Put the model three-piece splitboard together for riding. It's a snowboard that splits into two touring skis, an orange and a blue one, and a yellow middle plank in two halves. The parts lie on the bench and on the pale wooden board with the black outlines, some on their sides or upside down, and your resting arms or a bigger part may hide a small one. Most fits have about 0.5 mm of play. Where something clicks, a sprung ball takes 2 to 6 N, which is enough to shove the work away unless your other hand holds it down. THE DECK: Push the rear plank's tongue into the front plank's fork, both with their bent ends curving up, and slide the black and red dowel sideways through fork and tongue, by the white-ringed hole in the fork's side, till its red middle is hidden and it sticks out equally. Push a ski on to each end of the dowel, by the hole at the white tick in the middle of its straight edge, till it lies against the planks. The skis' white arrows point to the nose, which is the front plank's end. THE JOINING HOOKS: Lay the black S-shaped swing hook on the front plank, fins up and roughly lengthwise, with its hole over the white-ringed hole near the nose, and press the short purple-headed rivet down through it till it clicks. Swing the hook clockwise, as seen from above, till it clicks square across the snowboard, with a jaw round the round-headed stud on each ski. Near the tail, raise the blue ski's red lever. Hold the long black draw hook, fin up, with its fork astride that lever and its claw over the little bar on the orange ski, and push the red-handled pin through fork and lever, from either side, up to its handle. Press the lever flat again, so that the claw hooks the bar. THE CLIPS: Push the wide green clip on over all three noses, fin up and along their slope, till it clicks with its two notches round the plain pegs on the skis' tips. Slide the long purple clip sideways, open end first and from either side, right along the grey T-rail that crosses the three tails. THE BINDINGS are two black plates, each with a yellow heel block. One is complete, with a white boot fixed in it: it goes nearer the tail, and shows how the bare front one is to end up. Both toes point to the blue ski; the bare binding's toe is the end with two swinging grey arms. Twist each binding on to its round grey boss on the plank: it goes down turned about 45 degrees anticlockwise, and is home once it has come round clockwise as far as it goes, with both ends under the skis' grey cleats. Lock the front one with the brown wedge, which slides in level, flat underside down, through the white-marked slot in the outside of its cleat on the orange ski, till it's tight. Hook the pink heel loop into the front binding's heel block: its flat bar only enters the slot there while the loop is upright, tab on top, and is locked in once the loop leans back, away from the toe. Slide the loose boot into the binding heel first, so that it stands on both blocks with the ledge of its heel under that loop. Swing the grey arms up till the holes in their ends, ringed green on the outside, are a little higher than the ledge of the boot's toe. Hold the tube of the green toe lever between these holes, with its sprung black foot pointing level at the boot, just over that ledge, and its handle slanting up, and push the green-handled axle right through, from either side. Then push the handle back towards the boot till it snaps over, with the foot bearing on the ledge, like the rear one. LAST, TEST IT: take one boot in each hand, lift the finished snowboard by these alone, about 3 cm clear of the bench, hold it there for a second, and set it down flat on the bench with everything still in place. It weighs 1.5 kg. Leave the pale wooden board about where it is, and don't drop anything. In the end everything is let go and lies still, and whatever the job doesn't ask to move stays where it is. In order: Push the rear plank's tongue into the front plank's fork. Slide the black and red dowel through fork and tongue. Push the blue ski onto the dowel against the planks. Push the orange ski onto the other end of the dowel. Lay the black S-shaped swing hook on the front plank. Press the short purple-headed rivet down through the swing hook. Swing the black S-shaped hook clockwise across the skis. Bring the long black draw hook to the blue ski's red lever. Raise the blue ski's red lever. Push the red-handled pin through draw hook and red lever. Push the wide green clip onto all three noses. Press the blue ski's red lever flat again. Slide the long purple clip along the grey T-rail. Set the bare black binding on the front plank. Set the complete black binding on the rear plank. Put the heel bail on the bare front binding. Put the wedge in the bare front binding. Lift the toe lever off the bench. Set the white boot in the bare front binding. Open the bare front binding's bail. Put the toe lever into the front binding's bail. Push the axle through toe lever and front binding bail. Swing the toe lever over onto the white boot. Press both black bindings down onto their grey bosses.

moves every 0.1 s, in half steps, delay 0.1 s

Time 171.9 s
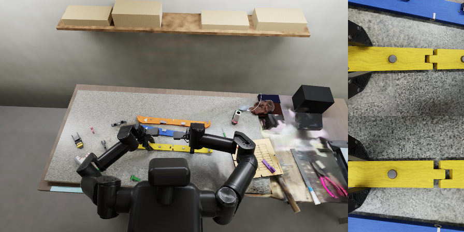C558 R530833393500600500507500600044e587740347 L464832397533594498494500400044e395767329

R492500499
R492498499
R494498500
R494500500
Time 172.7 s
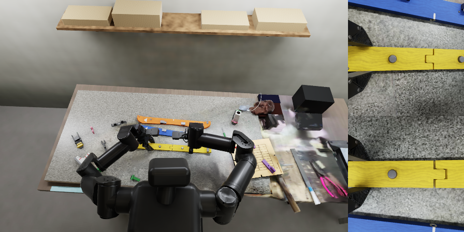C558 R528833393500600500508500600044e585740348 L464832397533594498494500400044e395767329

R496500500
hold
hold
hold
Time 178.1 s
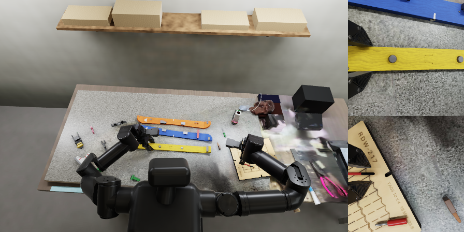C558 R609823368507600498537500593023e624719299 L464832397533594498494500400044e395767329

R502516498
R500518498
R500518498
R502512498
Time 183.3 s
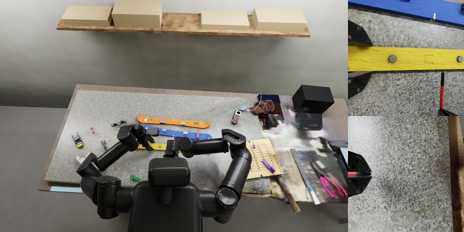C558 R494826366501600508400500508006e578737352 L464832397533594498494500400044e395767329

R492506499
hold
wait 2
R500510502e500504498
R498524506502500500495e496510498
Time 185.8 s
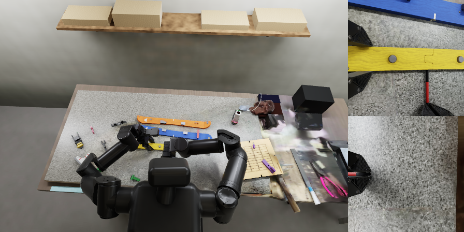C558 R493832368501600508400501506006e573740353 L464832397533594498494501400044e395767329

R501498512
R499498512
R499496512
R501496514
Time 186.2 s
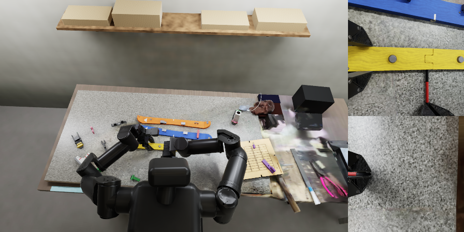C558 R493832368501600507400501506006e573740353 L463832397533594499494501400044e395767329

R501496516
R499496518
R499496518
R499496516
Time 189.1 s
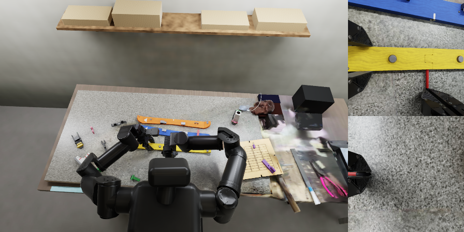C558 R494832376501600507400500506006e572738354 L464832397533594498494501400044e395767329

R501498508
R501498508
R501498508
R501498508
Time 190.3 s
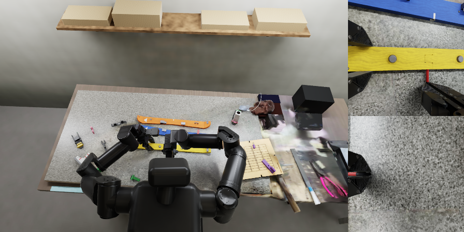C558 R494831379500600507400500506006e572737355 L464832397533594498494500400044e395767329

R500498504
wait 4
R501498508
R501498512
R501500514
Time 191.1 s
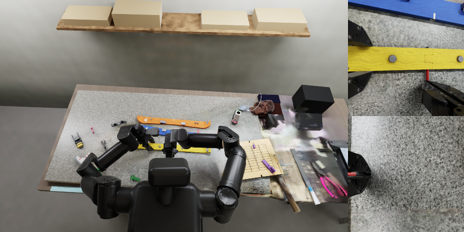C558 R494831380500600507400500506006e571737355 L464832397533594498494500400044e395767329

R501500512498500500495
R501500510
R501500510
R500500506
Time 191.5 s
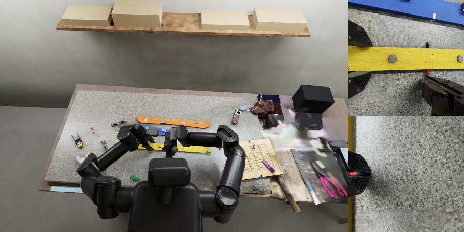C558 R494831382500600506400500506006e570737355 L464832397533594498494500400044e395767329

R500500506
R500500506
R500500504
R500500502
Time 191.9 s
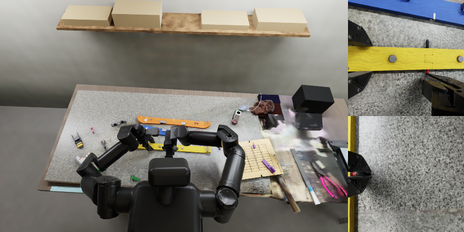C558 R495831384500600506400500506006e570737355 L464832397533594498494500400044e395767329

R500500504
R500500504
R500500504
R500500504
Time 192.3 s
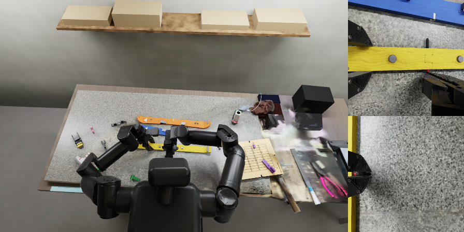C558 R495831384500600506400500506006e570736356 L464832397533594498494500400044e395767329

R500500506
R500500506
R500500504
R500500504
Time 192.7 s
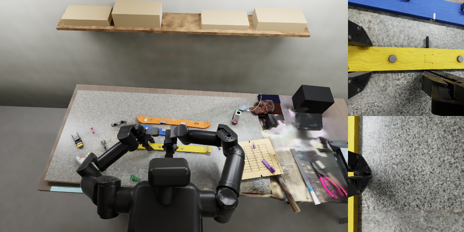C558 R495831386500600506400500506006e569736356 L464832397533594498494500400044e395767329

hold
hold
hold
hold
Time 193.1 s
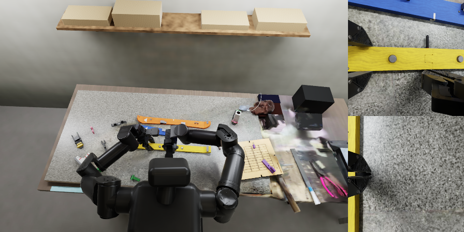C558 R495831386500600506400500506006e569736356 L464832397533594498494500400044e395767329

hold
R500500500500498500514 L500500500500500500514
R500500500500498500514 L500500500500500500514
R500500500500500500512 L500500500500500500512
R500500500500500500505 L500500500500500500506
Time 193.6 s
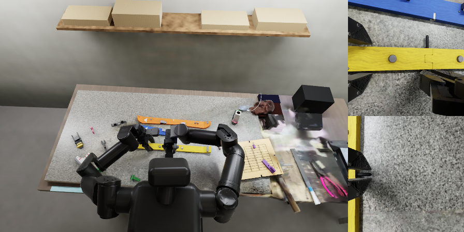C558 R495831386500600506400500506016e569736356 L464832397533594498494500400053e395767329

hold
hold
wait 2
R500490498 L496488500
R500478498 L492478501
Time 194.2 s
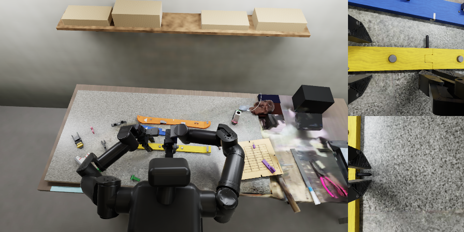C558 R495831386500600506400500506018e569736356 L464831396533594498493500400056e394767329

R500472498 L488470505
R500472500 L486468505
R500482500 L490480505
R500492500 L496492504
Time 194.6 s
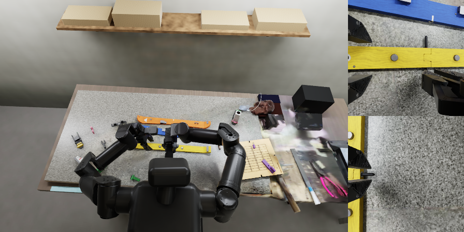C558 R495826386500600506400500505018e570734356 L462827396533594498493500400056e393765329

hold
hold
hold
R498498504498508502500e500500500
R493492515493524511500e508502497
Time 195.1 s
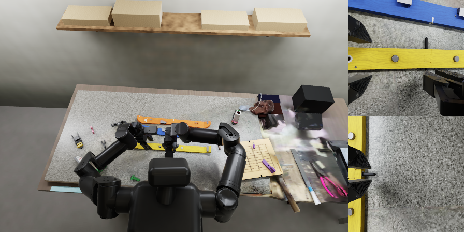C558 R494826386500600506400499506018e571734356 L462826397533594498494500400056e393765329

R490486533487546521500e520504493
R496480554484568527500e531506488
R509474576480584531500e539508483
R531472592478594532500e545508481
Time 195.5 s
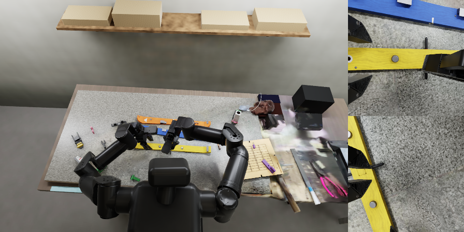C558 R493821395481598498415485551018e576734354 L462826397533594498494500400056e393765329

R557476602478600530500e547506479
R581484600478602526500e546506477
R600492587475596520500e544506475
R607500567475586516500e538504477
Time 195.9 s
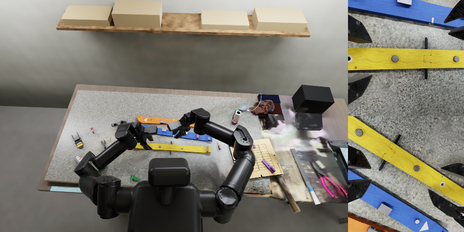C558 R504817412464593501466486593018e584735350 L462826397533594498494500400056e393765329

R599504545479572512500e535502479
R582506526482554507500e525502482
R549506513488532503500e513502489
R520504505496512500500e504502496
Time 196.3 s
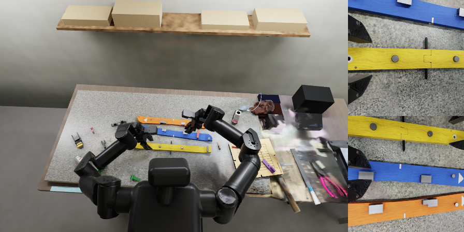C558 R522817421458591506512499599018e590735346 L462826397533594498494500400056e393765329

R504502502
hold
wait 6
L510490521500500498500e513500515
L535466564498504494500e546494551
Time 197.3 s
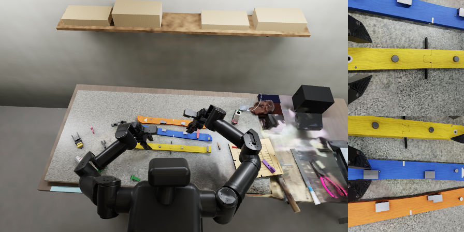C558 R524818421458591506515500599018e590736346 L462826398534594498494500400056e395765332

L561442596497508490500e574486581
L558440586499506492500e567480571
L533466544e535486538
L511490513
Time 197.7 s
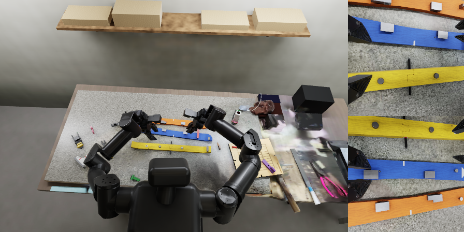C558 R524818421458591506515500599018e590736346 L470817411538592494490498401056e403763341

hold
hold
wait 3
L506504506e504498506
L518514523500504498500e519490519
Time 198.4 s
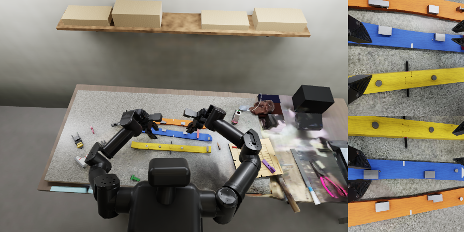C558 R524818421458591506515500599018e590736346 L471817412538592494490498401056e405762343

L531522544500506496500e537480535
L536522560500504496500e549470547
L535514566502504498500e552464548
L528506560504502498500e547464543
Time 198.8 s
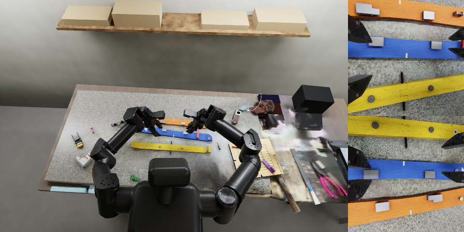C558 R524818421458591506515500599018e590736346 L477822420540591492486498401057e411758348

L517498543e530474528
L506496522e513488513
L501498508
hold
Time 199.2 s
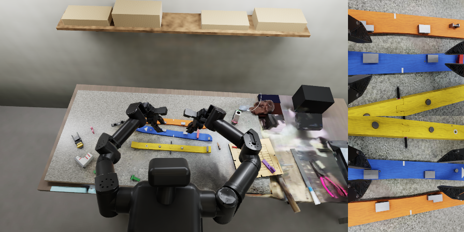C558 R524818421458591506515500599018e590736346 L480822427541591494485500401057e417754354

hold
hold
R496508500500500500510 L504508500502500500481
R492516503500500500510 L508516499500500500481
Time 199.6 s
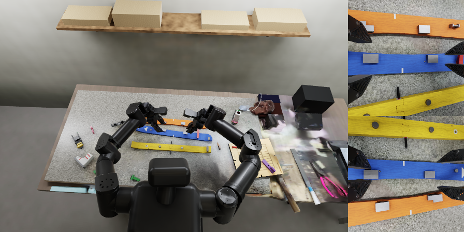C558 R524818421458591507515500599020e590736346 L480822427541591494486500401055e418754354

R490514501500500500507 L508516495498502500485
R492512499500500500507 L508516495500500500490
R492514499498500500506 L506516498500500500493
R492514499 L508518495500500500495
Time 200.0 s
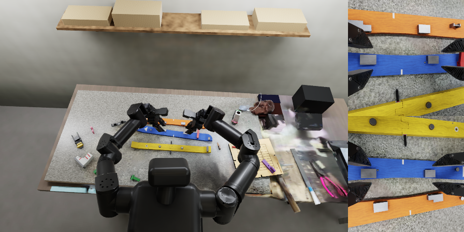C558 R522820422458591507515499599030e589737346 L482825427541591494485500401037e419755354

R494512498 L506514498
R496512498 L504510496
R494512498 L502508498
R494512498 L502506498
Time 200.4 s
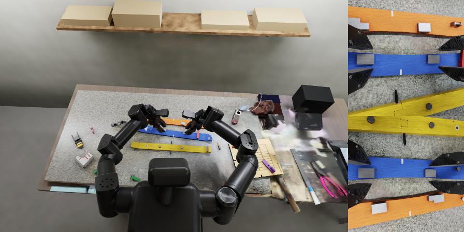C558 R521822422458591507516500599033e587738347 L483827427541591494485501401034e420755354

R494510498 L502506498
R496510498 L502504498
R496508498 L500504498
R498508498 L500504498498500500466
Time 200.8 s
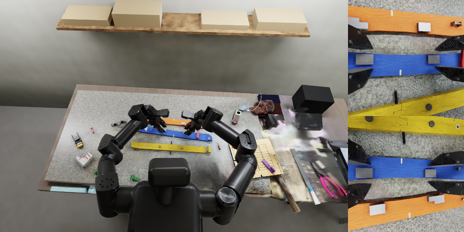C558 R520824422458591506515500599033e586739347 L483827427541591494485501401034e420755354

R498508498 L500504498498500500466
R496508496 L500502498500500500476
R496506496 L500500498500500500480
R496506498 L500500500500500500480
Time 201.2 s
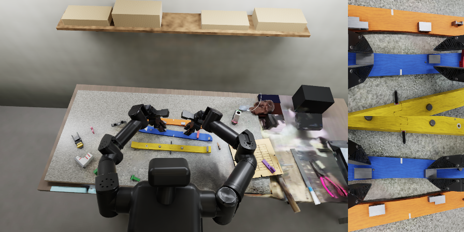C558 R520825422458591507515500599033e586739347 L483828427541591494485500401020e420755354

R498508498 L500500500500500500480
R498508498
R498506498
R496506498
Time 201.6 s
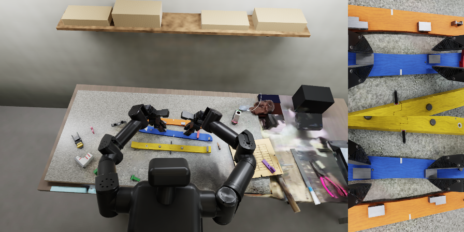C558 R520826422458591506516500599033e585740348 L483828427541591494485500401020e420756354

R496506498
R496506498
R498506498
R498508498
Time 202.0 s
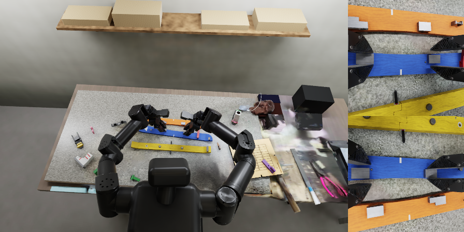C558 R519826422458591506515500599033e585740348 L483828427541591494485500401020e420756354

R498506498500500500467
R498504498500500500467
R498502496500500500477
R500500498500500500481
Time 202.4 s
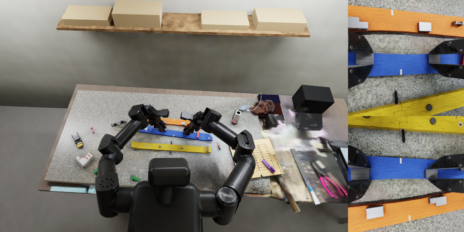C558 R519827422458590506516500599020e585741348 L483828427541591494486500401020e420756354

R500500498500500500481
R498502498500500500480
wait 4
R500496498 L500496498
R498490498 L500490498
R494492496500496500490 L495492492500498500490
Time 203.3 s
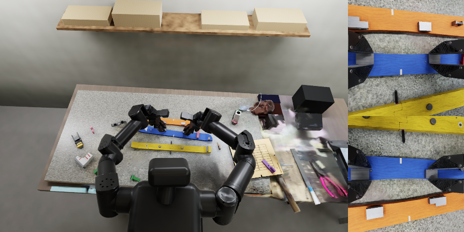C558 R519827422458591507516500599020e585741348 L483828427541591494485500401020e420756353

R492494497 L491494489500494500490
R490496495500494500490 L489498487500494498490
R492496497500494500490 L491498489500494498490
R492496497 L491498491
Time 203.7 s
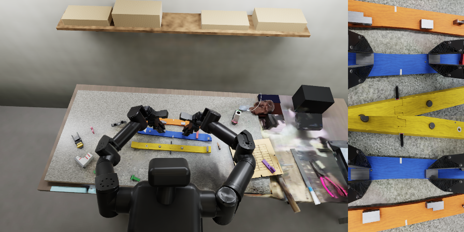C558 R517827421458590505513500599020e585740348 L481827424541591495489500401020e416757351

R492496497502496500490 L493498492502496500490
R494496498502496500490 L493498492
R494496498500496500490 L493500492500496498490
R494496498 L493500492
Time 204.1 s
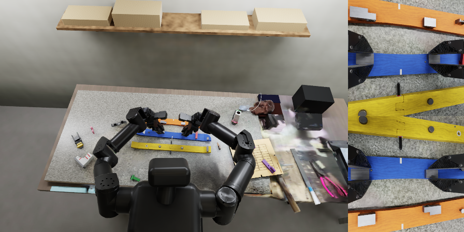C558 R516827419457590504510500600020e585740348 L480827422541591496491500400020e413758349

R494496498500496500490 L496500494500496500490
R496496500 L496498496
R496496500 L496498496
R496496500
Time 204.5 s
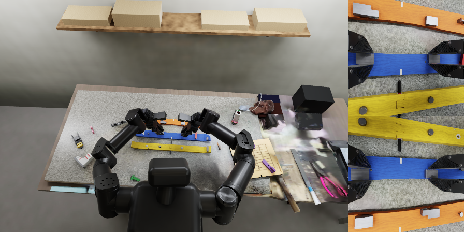C558 R515827419457590503508501600020e584740348 L479827421541591497493500400020e411759348

R498498500 L500500498
R500498498 L500502496
R500498496 L500502496
R500498496 L502502496
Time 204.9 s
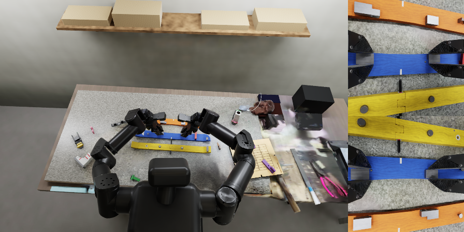C558 R515827418458590503508500600020e585740348 L478827420541591497493500400020e411759348

R500500496 L502502496
L500502494
R500500496 L500502494
L500502496
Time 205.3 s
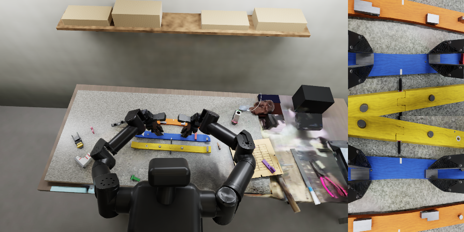C558 R514827418457590503508500600020e585740348 L478827419541591497493500400020e410759347

R500500496 L502502496
R500500496 L502500494
R500500494 L502500494
R500500494 L502500494
